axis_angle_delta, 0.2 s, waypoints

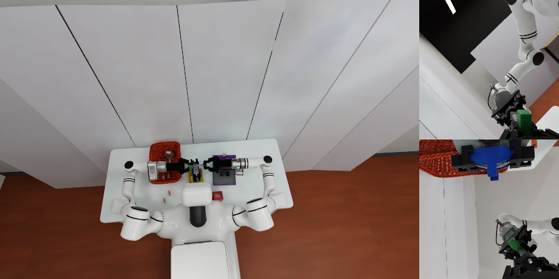R 301 -47 321, 2 100 1, -100 2 -1, 28. L 303 29 319, -3 -100 2, -71 1 -70, 15. Camera -178 -34 1420, 50 -3 -87, -7 -100 0

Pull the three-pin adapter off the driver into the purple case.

right position: 0.0 0.1 -0.1; rotation: -0.85 0.40 0.35 0.3; gripper: 0.0
left position: 0.0 0.4 0.0; rotation: -0.41 -0.45 -0.80 0.1; gripper: 0.0
